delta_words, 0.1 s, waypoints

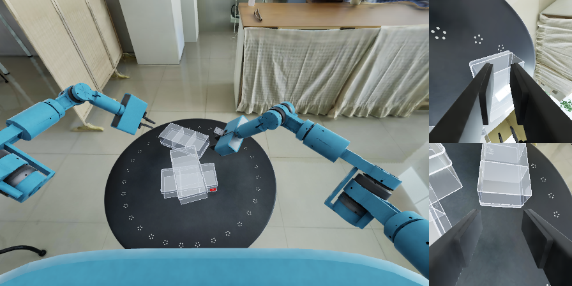R 2 629 550, -55 75 36, 41 -14 90, 42. L -284 627 655, 48 81 34, 36 -53 76, 16. Base. Head 0 50. Camera 730, 0 75 66, 100 0 0

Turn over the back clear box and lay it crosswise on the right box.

R right 4 away 6 open 1 L left 2 away 2 close 1 B500500500 E500499
